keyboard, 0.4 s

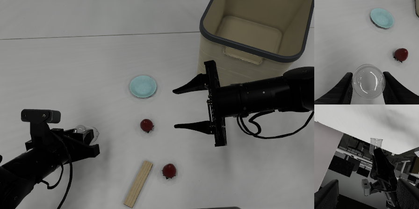R 48 485 283, -90 42 7, 10 36 -93, 64. L -170 570 266, 32 64 70, 94 -27 -19, 35. Camera 689, 0 86 52, 100 0 0

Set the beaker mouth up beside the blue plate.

L> d39 r22 w4 i3 e1 l11 x5
